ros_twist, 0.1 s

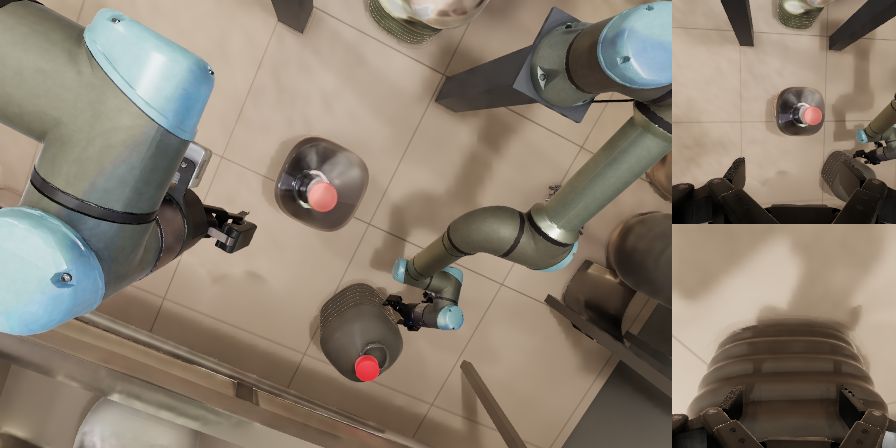R -791 -435 145, -49 25 -84, -49 -87 2, 87. L -461 170 988, 0 -12 -99, 0 -99 12, 87. Camera -314 85 1531, -18 -14 -97, 43 -90 5

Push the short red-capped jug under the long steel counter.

right_twist: {linear: {x: 0.018, y: -0.008, z: -0.009}, angular: {x: 0.02, y: -0.01, z: -0.02}}
right_gripper: {position: 0.088}
left_twist: {linear: {x: 0.000, y: 0.000, z: 0.000}, angular: {x: 0.00, y: 0.00, z: 0.00}}
left_gripper: {position: 0.087}
